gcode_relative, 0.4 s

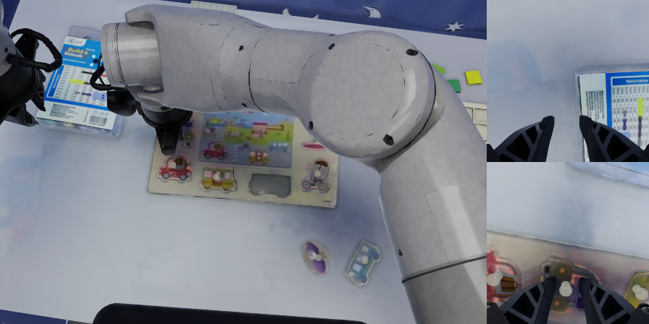R 401 130 21, 0 0 -100, 99 15 0, 24. L 379 333 104, 0 0 -100, 98 -18 0, 24. Camera 81 -4 794, 33 2 -94, 7 -100 0

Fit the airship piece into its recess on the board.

T1 G91 G1 X0.4 Y-0.1 Z22.7
T2 G91 G1 X0.0 Y0.0 Z0.0 A0.0 B0.0 C0.0 S23.6
